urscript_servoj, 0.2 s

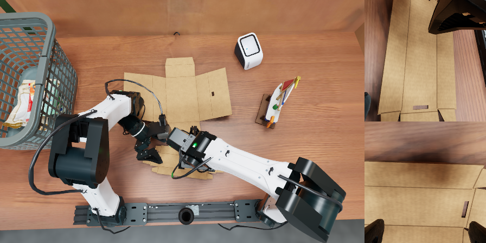R joints 54 98 58 -53 0 62, 164 -23 40, 0 0 -100, -13 -99 0, 72. L joints -8 113 64 -70 42 85, 208 101 59, -47 -60 -65, -85 10 52, 97. Camera 60 30 793, 33 -1 -95, -3 -100 0
servoj([0.9397, 1.7021, 1.0115, -0.9265, -0.0073, 1.0830]) # right
rq_move(66) # right
servoj([-0.1451, 1.9722, 1.1115, -1.2151, 0.7251, 1.4776]) # left
rq_move(0) # left

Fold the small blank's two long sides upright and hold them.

servoj([0.9392, 1.7156, 1.0134, -0.9163, -0.0100, 1.0935]) # right
servoj([-0.1506, 1.9810, 1.1235, -1.2072, 0.7352, 1.4926]) # left
